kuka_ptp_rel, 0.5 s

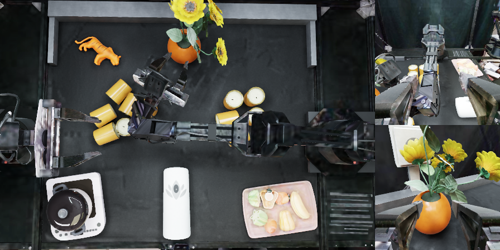R joints -3 63 -49 -74 111 110, 218 15 120, 87 -47 -17, -47 -88 3, 43. L joints 0 -54 69 -1 -15 0, 4 181 296, 2 -100 0, -100 -2 4, 55. Camera -9 6 856, 7 -3 -100, 0 -100 3

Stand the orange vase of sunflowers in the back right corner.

R: PTP_REL {A1 -1.31, A2 -11.80, A3 25.63, A4 -1.82, A5 -14.09, A6 10.78}
R: GRIP(44.1)
